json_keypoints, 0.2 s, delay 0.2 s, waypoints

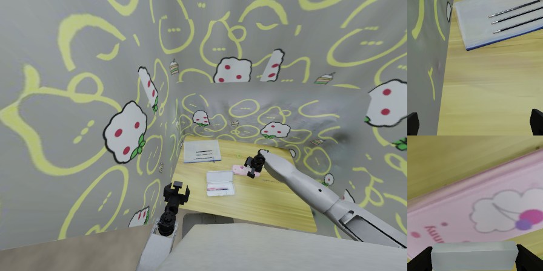R 450 -307 76, 1 -2 -100, 53 85 -1, 65. L 309 194 193, 80 -6 -59, -18 -97 -15, 89. Base. Camera 160 62 910, 58 -2 -82, -2 -100 1
{"right": {"points": [448.8, -305.1, 196.2, 427.2, -342.9, 76.6, 472.0, -271.0, 75.8]}, "left": {"points": [212.4, 200.9, 263.7, 299.2, 141.3, 184.4, 318.8, 247.2, 201.1]}, "base": [0.0, 0.0, 0.000]}

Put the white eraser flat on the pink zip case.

{"right": {"points": [446.3, -299.2, 177.6, 426.4, -334.5, 58.0, 467.9, -267.7, 57.2]}, "left": {"points": [213.2, 201.6, 264.0, 300.0, 142.0, 184.8, 319.6, 247.9, 201.5]}, "base": [-0.1, -0.1, 0.000]}
